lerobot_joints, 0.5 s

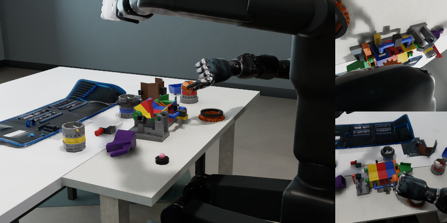R joints -30 -28 43 -13 -100 -16 -7, 409 6 121, 62 45 -65, -24 89 38, 44, tips -33 82 169, -36 145 179, -33 94 115, -52 95 113, -70 99 108. L joints -90 55 -92 8 -87 -7 14, 572 99 387, 11 -99 -1, 99 11 8, 80, tips 2 75 166, 4 170 177, 14 99 111, 32 102 111, 50 107 111. Camera -226 1169 466, 50 -81 -30, -85 -53 0
{"right_j1.pos": -29.8, "right_j2.pos": -27.9, "right_j3.pos": 43.1, "right_j4.pos": -13.2, "right_j5.pos": -100.4, "right_j6.pos": -15.6, "right_j7.pos": -6.6, "right_grip.pos": 51, "right_thumb_x.pos": -33.3, "right_thumb_y.pos": 81.8, "right_thumb_z.pos": 168.7, "right_index_x.pos": -36.3, "right_index_y.pos": 145.0, "right_index_z.pos": 179.2, "right_middle_x.pos": -33.2, "right_middle_y.pos": 93.7, "right_middle_z.pos": 115.2, "right_ring_x.pos": -51.9, "right_ring_y.pos": 94.7, "right_ring_z.pos": 112.6, "right_little_x.pos": -70.2, "right_little_y.pos": 98.7, "right_little_z.pos": 108.5, "left_j1.pos": -90.0, "left_j2.pos": 55.1, "left_j3.pos": -92.1, "left_j4.pos": 7.6, "left_j5.pos": -87.1, "left_j6.pos": -6.6, "left_j7.pos": 14.1, "left_grip.pos": 93, "left_thumb_x.pos": 2.4, "left_thumb_y.pos": 74.8, "left_thumb_z.pos": 166.5, "left_index_x.pos": 4.0, "left_index_y.pos": 169.5, "left_index_z.pos": 177.4, "left_middle_x.pos": 13.5, "left_middle_y.pos": 99.0, "left_middle_z.pos": 111.3, "left_ring_x.pos": 32.1, "left_ring_y.pos": 102.1, "left_ring_z.pos": 110.7, "left_little_x.pos": 49.7, "left_little_y.pos": 107.2, "left_little_z.pos": 110.6}

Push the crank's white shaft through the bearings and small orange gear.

{"right_j1.pos": -54.9, "right_j2.pos": -29.0, "right_j3.pos": 65.5, "right_j4.pos": -0.8, "right_j5.pos": -120.4, "right_j6.pos": -13.7, "right_j7.pos": -29.6, "right_grip.pos": 0, "right_thumb_x.pos": -33.3, "right_thumb_y.pos": 81.8, "right_thumb_z.pos": 168.7, "right_index_x.pos": -36.3, "right_index_y.pos": 144.6, "right_index_z.pos": 179.2, "right_middle_x.pos": -33.2, "right_middle_y.pos": 93.7, "right_middle_z.pos": 115.2, "right_ring_x.pos": -51.9, "right_ring_y.pos": 94.7, "right_ring_z.pos": 112.6, "right_little_x.pos": -70.2, "right_little_y.pos": 98.7, "right_little_z.pos": 108.5, "left_j1.pos": -89.4, "left_j2.pos": 55.2, "left_j3.pos": -89.4, "left_j4.pos": 7.5, "left_j5.pos": -86.3, "left_j6.pos": -4.2, "left_j7.pos": 13.9, "left_grip.pos": 98, "left_thumb_x.pos": 2.5, "left_thumb_y.pos": 75.2, "left_thumb_z.pos": 166.5, "left_index_x.pos": 4.0, "left_index_y.pos": 168.7, "left_index_z.pos": 177.5, "left_middle_x.pos": 13.5, "left_middle_y.pos": 99.0, "left_middle_z.pos": 111.3, "left_ring_x.pos": 32.1, "left_ring_y.pos": 102.1, "left_ring_z.pos": 110.7, "left_little_x.pos": 49.7, "left_little_y.pos": 107.2, "left_little_z.pos": 110.6}
